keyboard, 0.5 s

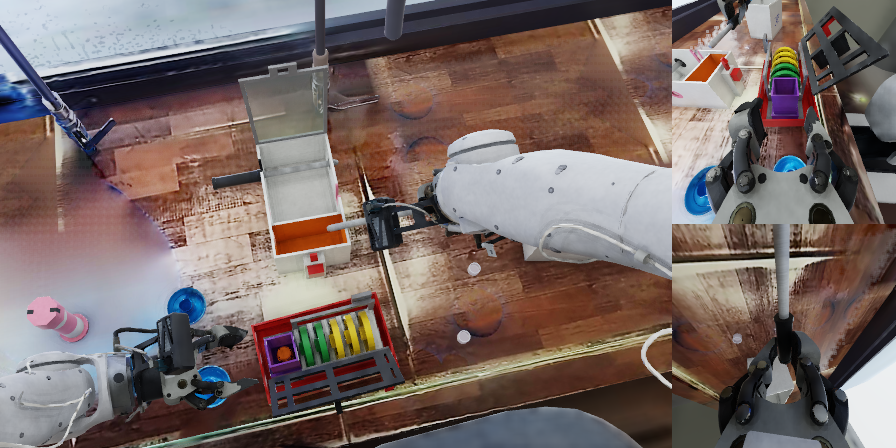R 151 794 358, -6 95 31, -21 -32 93, 19. L -123 813 135, 94 24 24, 25 -1 -97, 53. Camera 898, 0 92 38, 100 0 0

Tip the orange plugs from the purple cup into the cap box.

R> d55 f2 s44 k7 q1 l2 x19
